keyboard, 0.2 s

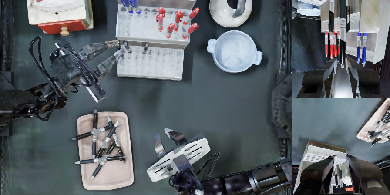R 48 717 -76, -31 83 46, -88 -7 -46, 16. L -61 638 125, 81 13 57, -58 1 81, 13. Camera 852, 1 100 2, 100 -1 0

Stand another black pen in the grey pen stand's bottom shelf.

R> a2 f5 s12 q7 l4 x1 L> x13
